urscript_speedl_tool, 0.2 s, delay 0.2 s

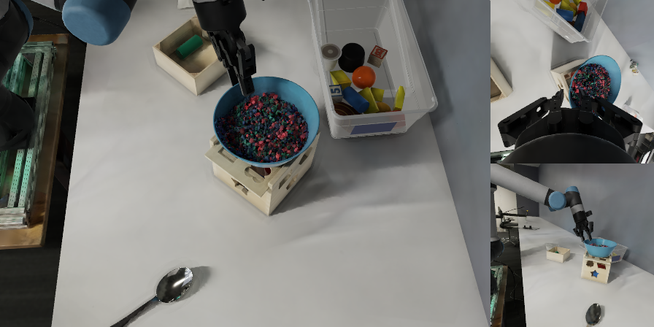R -11 639 480, 24 89 -39, 45 -45 -77, 34. Camera 841, -1 89 45, 100 1 0

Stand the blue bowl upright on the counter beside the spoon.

speedl(in_tool([0.000, 0.001, -0.002, 0.00, 0.00, 0.00]), a=5)
rq_move(152)
